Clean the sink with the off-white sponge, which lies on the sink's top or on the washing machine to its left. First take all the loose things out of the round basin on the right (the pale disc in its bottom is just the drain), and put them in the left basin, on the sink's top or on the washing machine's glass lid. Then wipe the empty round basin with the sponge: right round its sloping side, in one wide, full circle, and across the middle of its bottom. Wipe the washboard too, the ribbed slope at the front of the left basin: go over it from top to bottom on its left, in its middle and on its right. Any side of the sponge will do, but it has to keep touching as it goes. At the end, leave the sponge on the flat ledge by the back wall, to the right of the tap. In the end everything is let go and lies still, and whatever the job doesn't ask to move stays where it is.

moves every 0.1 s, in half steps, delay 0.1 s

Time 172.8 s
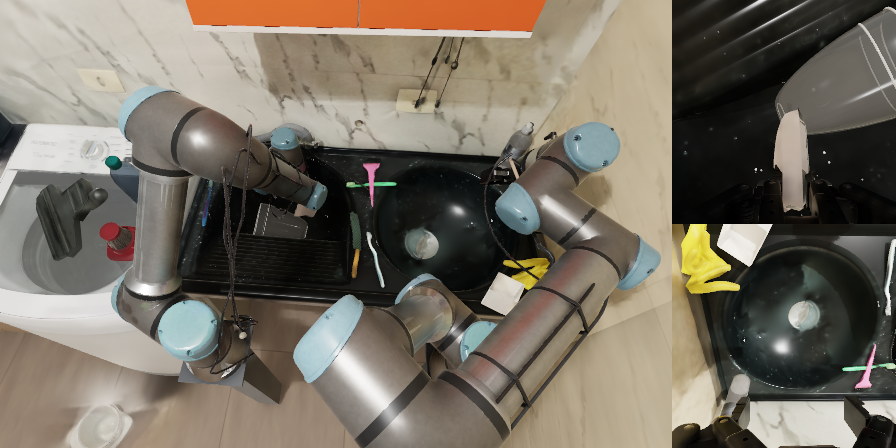C559 R599676382502589545400499507087 L473772435512599500415510551021

L511454486
L511454486
L512452483
L512452483
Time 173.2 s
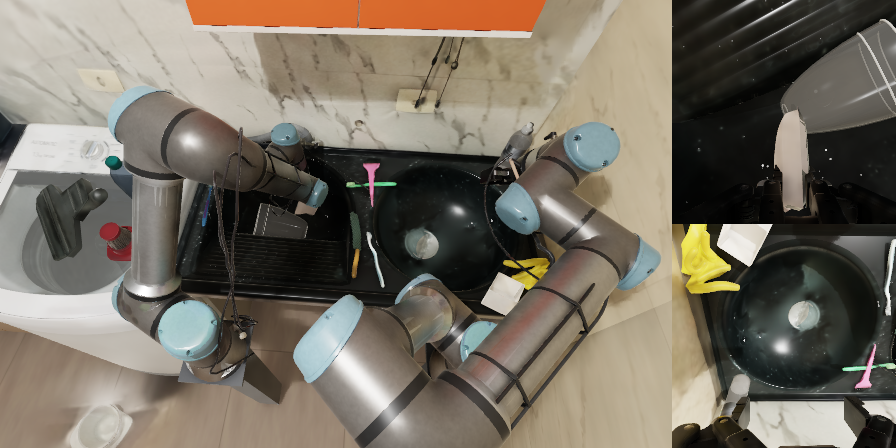C559 R599676382502589545400499507087 L474766433512599500415510551021

L512452483
L513454485
L510464488
L507474492
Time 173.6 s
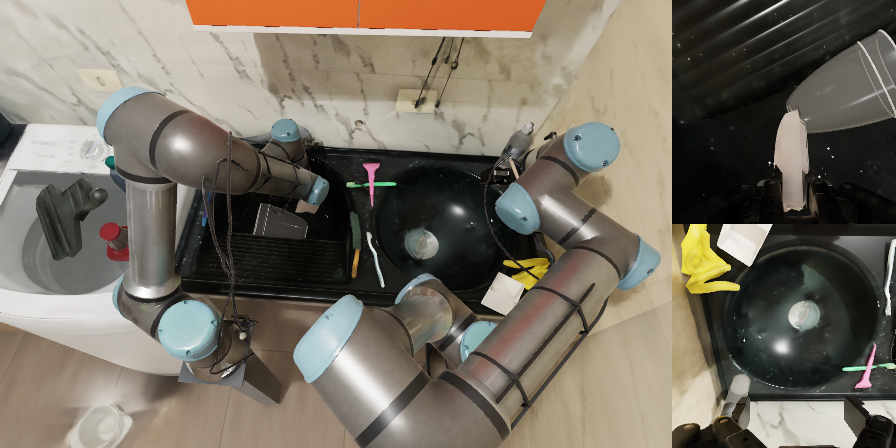C559 R599676382502589545400499507087 L476760432512599500415510551021

L504484494
L503492496
L501496497
hold
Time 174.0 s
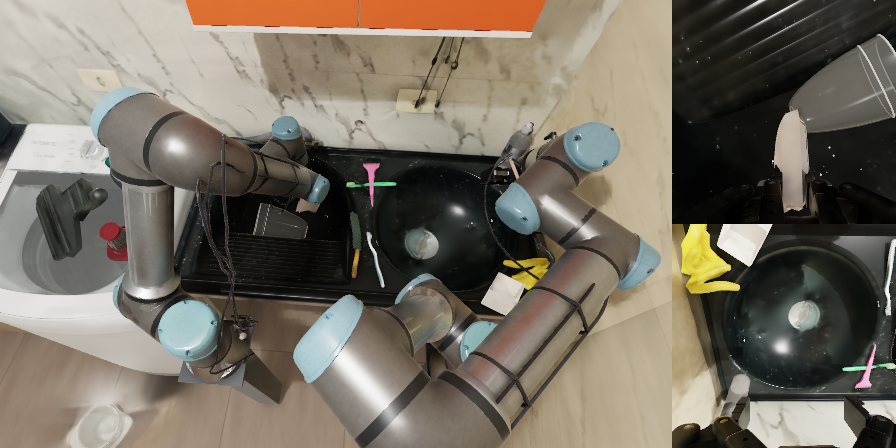C559 R599676382502589545400499507087 L476758431512599500415510551021

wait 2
L502498499502504499490
L506490499512514501490
L513480500526530503490
L521464501543546506490
L526446498558560509490
